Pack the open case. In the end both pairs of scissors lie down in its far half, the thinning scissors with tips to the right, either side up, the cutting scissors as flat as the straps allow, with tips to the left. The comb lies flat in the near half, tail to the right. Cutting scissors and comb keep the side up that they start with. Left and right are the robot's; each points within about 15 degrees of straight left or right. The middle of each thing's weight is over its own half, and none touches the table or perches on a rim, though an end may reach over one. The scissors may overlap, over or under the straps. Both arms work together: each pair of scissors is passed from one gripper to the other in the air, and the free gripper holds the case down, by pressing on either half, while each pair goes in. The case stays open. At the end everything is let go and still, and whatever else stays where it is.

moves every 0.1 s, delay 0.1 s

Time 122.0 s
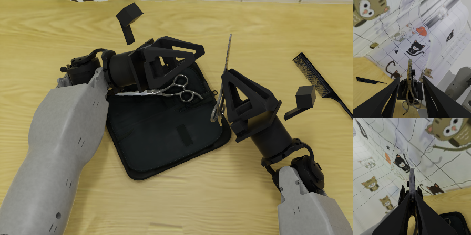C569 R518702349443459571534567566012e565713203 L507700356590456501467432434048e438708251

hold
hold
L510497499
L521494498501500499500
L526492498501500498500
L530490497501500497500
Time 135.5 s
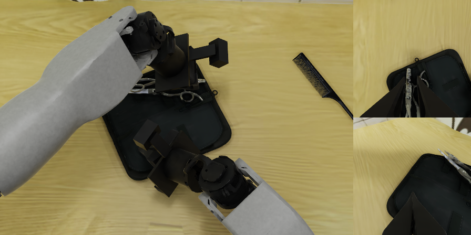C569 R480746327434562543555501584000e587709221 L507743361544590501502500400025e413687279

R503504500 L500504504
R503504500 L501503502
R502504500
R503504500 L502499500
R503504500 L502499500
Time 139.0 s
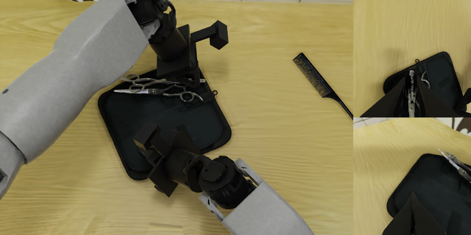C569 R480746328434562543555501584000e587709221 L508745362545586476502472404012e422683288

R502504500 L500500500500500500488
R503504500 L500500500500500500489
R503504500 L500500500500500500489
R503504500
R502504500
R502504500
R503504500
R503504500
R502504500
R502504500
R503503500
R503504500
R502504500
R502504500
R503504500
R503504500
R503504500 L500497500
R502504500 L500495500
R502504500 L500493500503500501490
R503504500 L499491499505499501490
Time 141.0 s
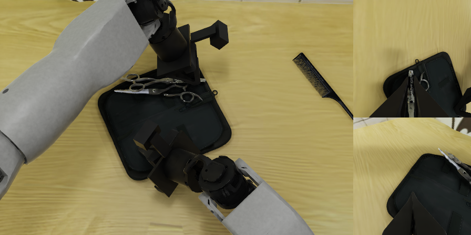C569 R480746328434562543555501584000e587709221 L509743362545586476502473404012e421684286

R503503500 L501493495512498501490
R502504500 L499498490518498502490
R502504500 L499504483519498502490
R503504500 L500509479517498501490
R502504500 L500509483512499501490
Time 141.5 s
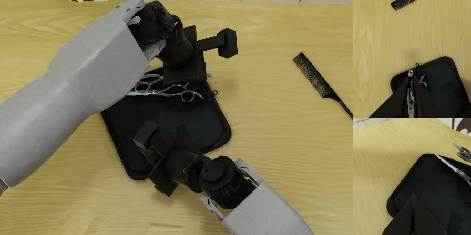C569 R480746328434562543555501584000e587709221 L511740359544590505505503400012e414687280

R502504500 L499506488508499501490
R503504500 L498503496505499501490
R503504500 L497498502
R502504500 L497498503
R502504500 L497499503
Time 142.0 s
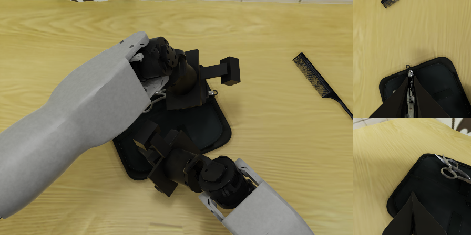C569 R480746328434562543555501584000e587709221 L512743355544589510505509401012e411691273

R503504500 L497499503
R503504500 L497499502
R503504500 L497499502e502503497
R502504500 L498499502
R502504500
R502504500 L501501498
R503504500 L501501498
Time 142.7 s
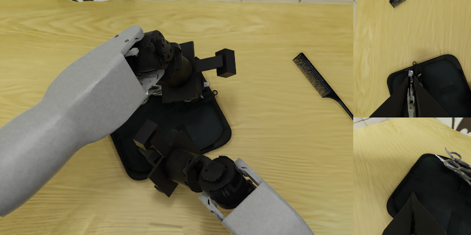C569 R480746328434562543555501584000e587709221 L509741358543589514507512401012e411691273

R503504500 L501501498
R502504500 L500501498
R502504500
R503504500
R503504500
R502504500 L501503499
R502504500 L501505499
R502504500 L501506499
R503504500 L502505499
R503504500 L501504499
R502504500 L500503500
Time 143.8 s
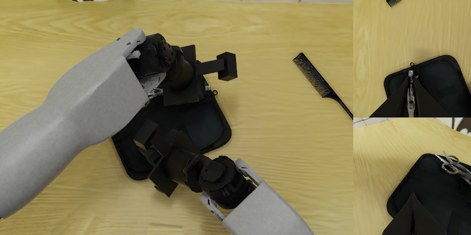C569 R480746328434562543555501584000e587709221 L510742357543589513506511401012e412691272

R502504500
R503504500
R503504500
R502504500
R502504500
R502504500
R503504500
R503503500
R502504500
R502504500
R503504500
R503504500
R503504500
R502504500 L500500501
R502504500 L500500502
R503504500 L500500502
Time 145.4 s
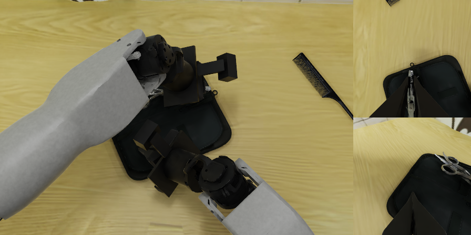C569 R480746328434562543555501584000e587709221 L510743357543589513507511401012e412691272

R502504500
R502504500 L500499501501499500514
R503504500 L500499501501499500510
R503504500 L500500500500500500507
R502504500
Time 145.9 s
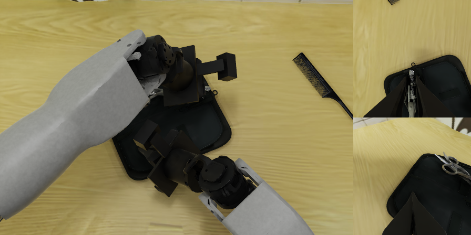C569 R480746328434562543555501584000e587709221 L510743358543589514507512401020e412692272

R502504500
R503504500
R503504500
R502504500
R502504500
R503504500
R503504500
R502504500
R502504500
R502504500
R503504500
R503504500
R502504500
R502504500
R502504500
R502503500 L497494500500500500509
R503504500 L493489501500500500509
R504494498500500499514 L484478502500500499506
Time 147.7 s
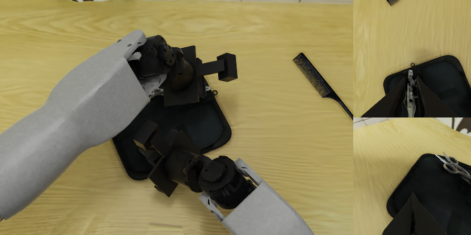C569 R480746328434562543555501584000e587709221 L511742356544589513506512401028e410691272

R506485496499500499507 L475471504500498499500
R507471492499500500534 L460470510500493497500
R502458490500499503529 L453472513499490494500
R495459492501498504540 L448479513497487492509
R492469495501498504536 L447489509496486491509e481505473
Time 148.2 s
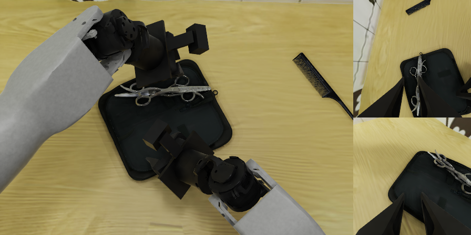C569 R486738325438566544557498582047e591708219 L494723364551584518519510402033e401688269

R492481497501498504523 L452494505496487492511e487507473
R492486498501498504508 L458497502496488492507
R492488499500498504500 L472497502497492494509
R491487499500498504500e503498507 L483498501498495497506
R491487499501498504500e503498506 L492499501499497499500
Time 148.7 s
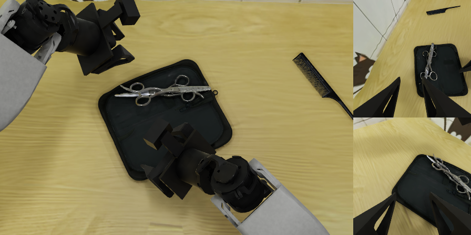C569 R487737324438566543557499582070e592707219 L475720368556579523537501407048e395689260

R492487500501498504500 L498500500
R491487499501498504500 L499502499
R490488499501498504500
R490488499501498504500
R491488499501499504500
R491488499501499504500
R490488499500498504500
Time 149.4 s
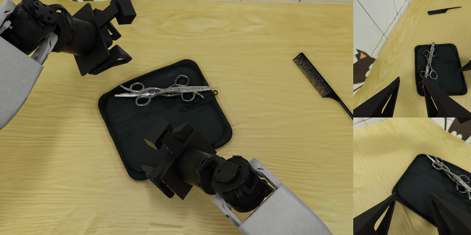C569 R487737325439566543557498582070e593707220 L475721368556579523538500407048e395689260

R490487499500498504500
R490487499501498504500
R490488499501498504500
R490488499501498504500
R490488499501498504500
R493486503501499504500e496501502
R499483514502499504500e493502503
R509478528503500503500e489504505
R521475541505503502500e485505506
R529474547505504502500e482506506
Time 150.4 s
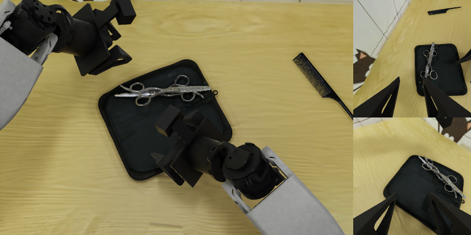C569 R496733335441565547559495581070e591707221 L475721368556579523538500407048e395689260

R539476548504504501500e480506507
R549479547502505500500e478506507
R557482542500506500500e477506507
R561486535499507500500e477506506
R564492526497508500500e477505505
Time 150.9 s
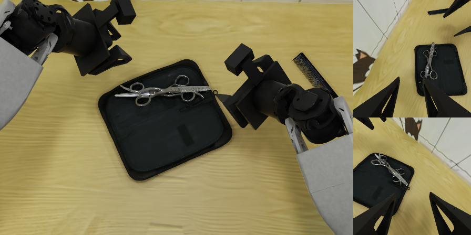C569 R530727358452568555569489572070e583710224 L475721368556579523538500407048e395689260

R562497516495507501500e478505504
R558501507494507502500e479504504
R549503500494507503500e482503503
R538503496494505503500e484503502
R524502495496503504500e487502502
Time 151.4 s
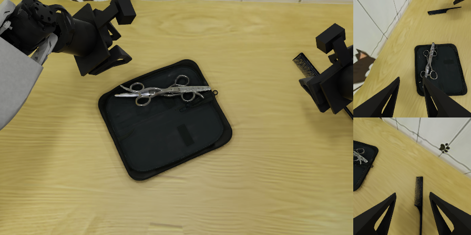C569 R566731361463576553580496560070e576711226 L475721368556579523538500407048e395689260

R508498497499501504500e490501502
R495495499500498503500e494501501
R489493500501497503500
R490492502502498502500
R490491502502498502500
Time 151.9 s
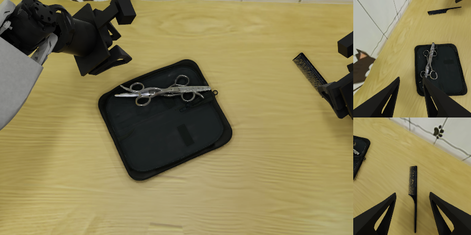C569 R570733359464578551581499558070e573711227 L475721368556579523538500407048e395689260

R490491502502497502500
R491491502502497503500
R491491502502498503500
R491491502502498502500
R490491502502497502500
R490491502502497503500
R491491502502498502500
R491491502502498502500
R491491502502498502500
R491491502502497502500
R489501506502497504495
R488512510502497505495
R486521512501498506490
R483522513500497506494e477501514
R485514511501497505500e479501512
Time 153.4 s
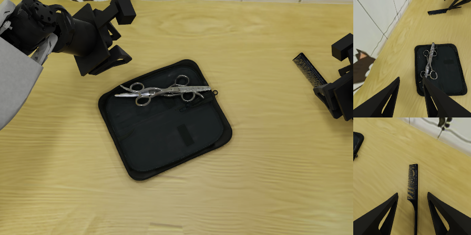C569 R569745362461577550581503559058e570712228 L475721368556579523538500407048e395689260

R486506508502498504500
R488499506503498503500
R490498505503498502500
R491499504502498502500
R492500503502498502500
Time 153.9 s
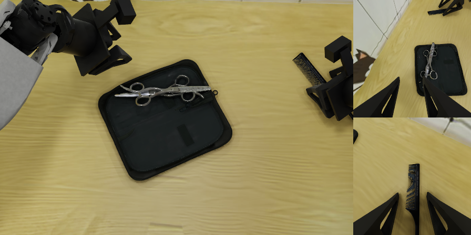C569 R567748364459576550580504559058e566712231 L475721368556579523538500407048e395689260

R492501503502499502500
R492503503
R491505503
R491506502
R491506501
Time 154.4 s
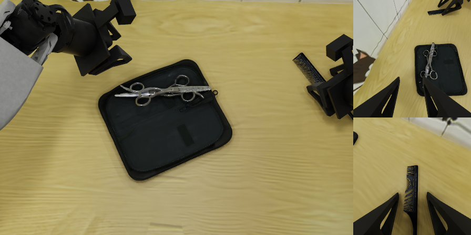C569 R568748365458575551580504560059e565712232 L475721368556579523538500407048e395689260

R491505500e490501501
R491505500e490501501
R491505499
R491505499
R491506499
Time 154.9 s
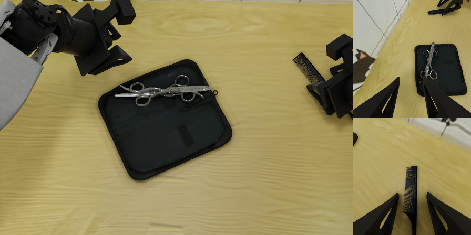C569 R568748365458575552580504560059e564712232 L475721368556579523538500407048e395689260

R491505499
R491505499
R491505499
R491505499
R491505499
R491505499
R491505499
R491505499500498500460
R491505499500498500460
R494505500501500499460
R500500500500500500474
R500500500500500500474
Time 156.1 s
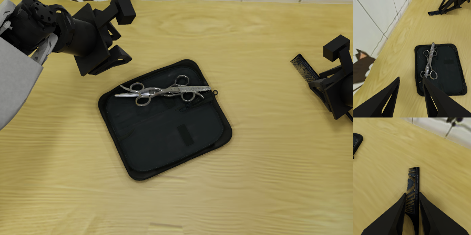C569 R565748364455574550579506561027e564712232 L475721368556579523538500407048e395689260

R499501500500500500474
R497501500
R498501500
R498501500
R497501500
R498501500
hold
R499488500
R499476500
R484461494501494500490
R469450491503488501490
